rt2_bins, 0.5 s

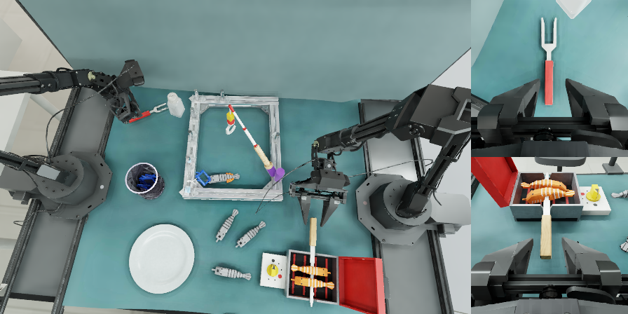R -61 -238 50, -92 4 -39, 4 100 -1, 41. L 258 332 57, 16 -29 -94, -86 -51 1, 35. Camera -175 -21 802, 36 2 -93, 7 -100 1

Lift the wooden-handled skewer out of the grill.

0 106 130 119 131 127 124 113 135 124 109 128 128 128 134
